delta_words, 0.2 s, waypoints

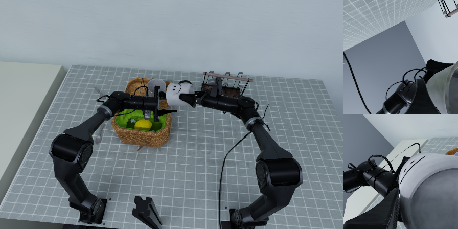R 66 614 487, -89 19 41, 43 64 63, 90. L 11 660 472, 96 24 10, 1 -44 90, 44. Camera 911, 0 84 54, 100 -1 0

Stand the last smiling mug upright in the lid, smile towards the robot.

R right 0 tipaway 0 close 40 L right 1 up 5 tipaway 1 open 1
